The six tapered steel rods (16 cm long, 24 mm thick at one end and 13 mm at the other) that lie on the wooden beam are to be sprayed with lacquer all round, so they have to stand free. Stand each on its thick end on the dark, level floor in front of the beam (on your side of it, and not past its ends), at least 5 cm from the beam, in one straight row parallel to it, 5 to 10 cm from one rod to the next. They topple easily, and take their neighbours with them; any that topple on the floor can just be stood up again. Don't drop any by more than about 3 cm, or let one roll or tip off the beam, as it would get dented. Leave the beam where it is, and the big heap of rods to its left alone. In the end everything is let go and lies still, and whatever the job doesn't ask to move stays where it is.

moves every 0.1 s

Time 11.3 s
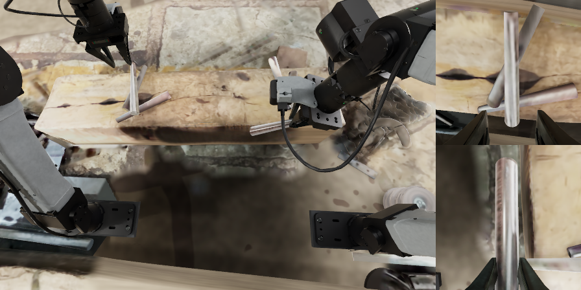C574 R540615293473596492505510599017 L439613333503598479599501515038

R492491484501501478490
R494496488502502477490
R495504490502502476490
R497508491502502475490
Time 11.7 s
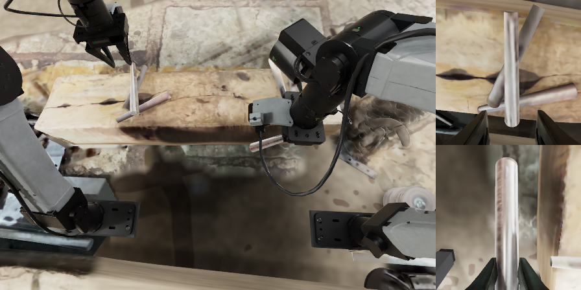C574 R537618286499599490504510599017 L439613333503598479599501515038

R497510493503502475490
R497510494504502475490
R497510494505502475490
R498510493505502474490
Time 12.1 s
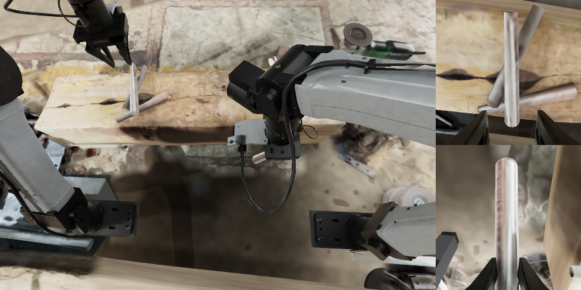C574 R534626281525596490504509600017 L439613333503598479599501515038

R499511492504502473490
R500511491504502473490
R502512491504502473490
R504511491504501474490
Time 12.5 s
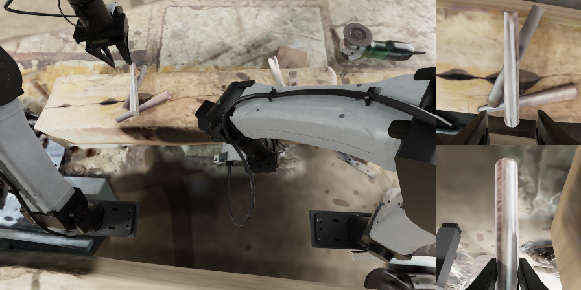C574 R532635276548587492505506600017 L439613333503598479599501515038

R506513494504501477490
R507515496504500480490
R509512500503500486490 L500509499496500499500
R507509503502500490490 L500519498491500498500
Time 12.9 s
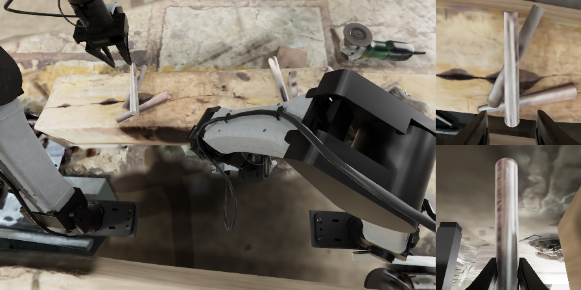C574 R532644273561579493506504600017 L439613333503598479599501515038

R504504505502499494490 L501529497487500497500
R503501505502499496490 L502536495484500497500
R503498505501498496490 L501533494485500497500
R503495504501498497490 L501525492487500497500
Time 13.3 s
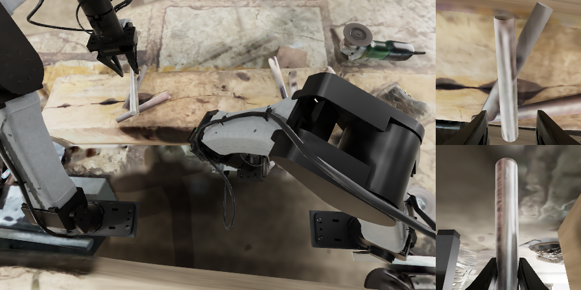C574 R532648274561579494507502600017 L440623332504595468599501515038

R504495503500499496490 L500518492490500497500
R504495503500499496490 L499515491492500498500
R503495503500499497490 L499515490492499498500
R503496503500499497490 L498516490492499498500
